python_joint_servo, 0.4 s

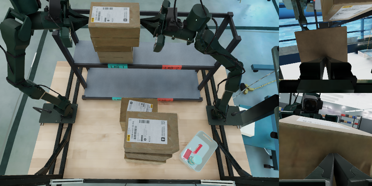R joints -22 105 130 -17 -16 -9, 165 26 584, 14 98 15, 97 -16 19, 0. L joints 60 80 132 -61 48 14, 156 216 593, 18 -98 -11, 98 17 12, 0. Camera -331 45 1028, 43 -2 -90, 0 -100 3
right.servo_j([-0.383, 1.827, 2.277, -0.296, -0.275, -0.152])
right.gripper.move(0.000)
left.servo_j([1.045, 1.402, 2.302, -1.064, 0.832, 0.236])
left.gripper.move(0.000)

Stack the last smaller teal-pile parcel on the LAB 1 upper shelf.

right.servo_j([-0.429, 1.867, 2.245, -0.194, -0.316, -0.125])
left.servo_j([1.139, 1.434, 2.286, -1.031, 0.928, 0.256])
